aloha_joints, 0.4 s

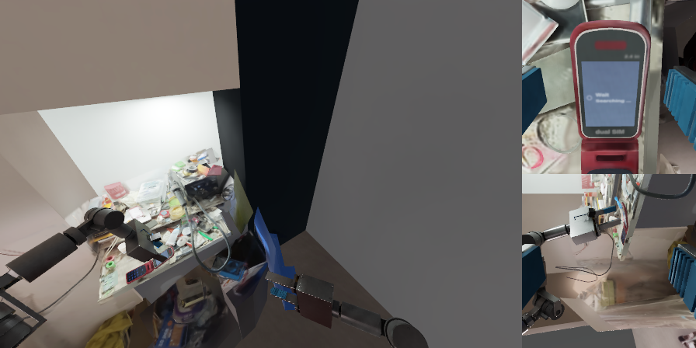R joints 90 -92 66 100 60 -47 -152, 293 -34 184, 41 89 -21, -8 -19 -98, 74. L joints -119 -57 125 -76 -52 71 37, 471 423 60, 19 -25 -95, -81 -58 -1, 69. Torso joints 222. Base. Camera 56 1 757, 81 0 -58, 0 -100 0
[-2.071, -0.998, 2.178, -1.324, -0.910, 1.245, 0.647, 0.93, 1.574, -1.609, 1.143, 1.745, 1.043, -0.820, -2.659, 1.00, 0.222, 0.000, 0.000, 0.000]

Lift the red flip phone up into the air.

[-2.070, -1.042, 2.186, -1.246, -0.889, 1.198, 0.679, 0.91, 1.574, -1.609, 1.143, 1.745, 1.043, -0.820, -2.659, 1.00, 0.222, 0.000, 0.000, -0.001]
